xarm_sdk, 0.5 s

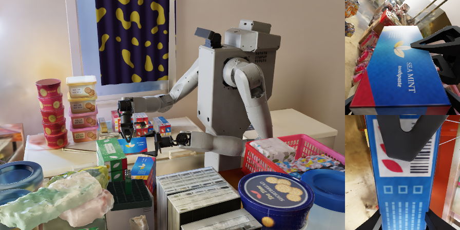R 582 11 66, 9 63 -77, 11 76 64, 38. L 506 38 48, 94 -30 -12, -11 -65 75, 89. Camera 926 1636 820, -32 -88 -34, -94 34 0
right.set_servo_cartesian([582.4, 11.2, 66.3, 140.1, 0.0, 171.9])
right.set_gripper_position(360)
left.set_servo_cartesian([505.9, 37.6, 48.1, 99.4, -40.1, 66.1])
left.set_gripper_position(840)

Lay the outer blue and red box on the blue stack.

right.set_servo_cartesian([582.4, 11.2, 66.3, 140.2, 0.0, 171.9])
right.set_gripper_position(0)
left.set_servo_cartesian([526.7, 36.9, 48.9, 99.3, -40.0, 66.8])
